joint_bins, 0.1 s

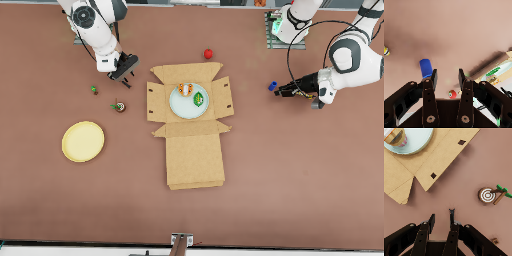R joints 25 -1 13 -156 14 157 -21, 316 -269 83, -3 9 -100, 72 -69 -9, 37. L joints 6 8 -5 -147 -49 129 1, 372 409 76, -17 -60 -78, 68 -65 34, 42. Camera 838 29 927, -32 -1 -95, -2 100 0

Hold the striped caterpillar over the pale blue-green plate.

127 130 128 128 121 128 128 103 131 129 131 130 133 126 123 122
